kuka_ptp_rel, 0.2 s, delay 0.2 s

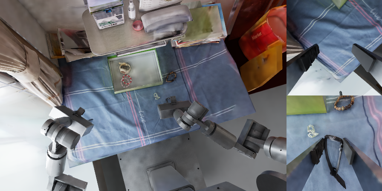R joints 109 -94 -117 -84 -23 89 49, 381 -139 48, 50 -7 -87, -13 -99 0, 37. L joints 65 88 -67 -110 -10 122 5, 403 303 172, 17 -20 -97, -74 -67 0, 70. Camera 225 65 1198, 19 -6 -98, -27 -96 0

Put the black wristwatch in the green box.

R: PTP_REL {A1 1.61, A2 -0.39, A3 0.09, A4 0.66, A5 0.08, A6 0.58, A7 -1.45}
R: GRIP(0.0)
L: GRIP(69.6)
